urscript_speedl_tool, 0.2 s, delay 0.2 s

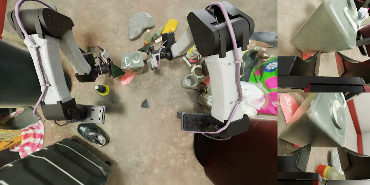R -2 593 308, -95 31 -7, -30 -78 56, 75. L -135 604 212, 89 33 31, 45 -65 -61, 41. Camera 741, -4 99 11, 100 4 0

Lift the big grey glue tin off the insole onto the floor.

speedl(in_tool([-0.023, -0.045, 0.010, 0.26, 0.03, 0.26]), a=5) # right
rq_move(41) # right
speedl(in_tool([-0.018, -0.026, 0.012, 0.27, -0.16, 0.20]), a=5) # left
rq_move(134) # left
